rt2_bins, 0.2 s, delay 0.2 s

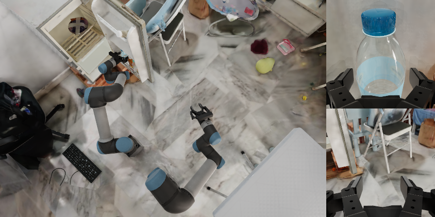R 560 59 668, 39 82 -42, 90 -43 -1, 54. L 539 891 427, 89 17 -42, 20 -98 3, 78. Camera 162 -10 1843, 18 18 -97, 71 -70 0

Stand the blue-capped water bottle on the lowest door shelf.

0 128 128 128 128 128 128 94 118 126 132 128 128 128 21
